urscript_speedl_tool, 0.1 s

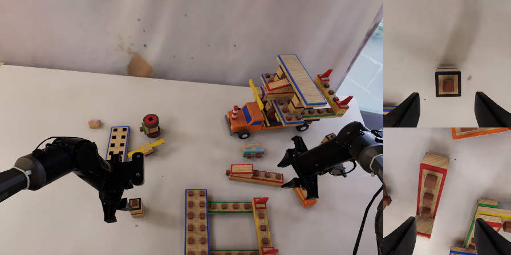R 257 636 322, -40 91 10, 3 12 -99, 53. L -163 623 256, 25 97 2, 9 -1 -100, 53. Camera 733, 0 79 61, 100 0 0

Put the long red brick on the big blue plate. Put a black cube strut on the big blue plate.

speedl(in_tool([-0.001, -0.038, 0.036, -0.01, -0.09, 0.26]), a=5) # right
rq_move(118) # right
speedl(in_tool([0.000, 0.002, -0.005, 0.00, 0.00, 0.00]), a=5) # left
rq_move(119) # left
